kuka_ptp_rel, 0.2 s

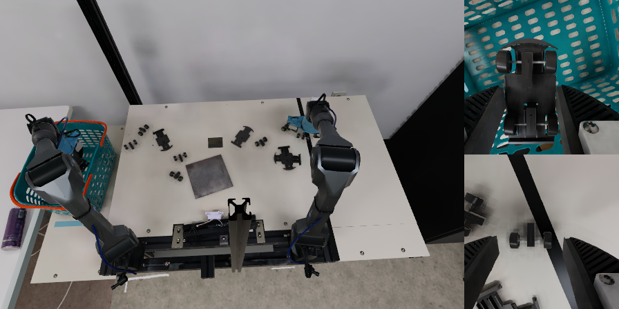R joints -10 105 -74 -7 44 18, 416 -370 197, 32 -13 -94, -40 -92 0, 67. L joints 34 114 -86 6 59 -34, 335 541 181, 5 17 -98, 91 -41 -2, 49. Camera -172 -49 1061, 50 -2 -86, -5 -100 -1

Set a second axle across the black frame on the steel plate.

R: PTP_REL {A1 -0.03, A2 0.01, A3 0.11, A4 0.01, A5 -0.16, A6 -0.07}
R: GRIP(68.0)
L: PTP_REL {A1 0.04, A2 6.50, A3 0.51, A4 1.84, A5 -5.62, A6 -8.97}
L: GRIP(35.7)
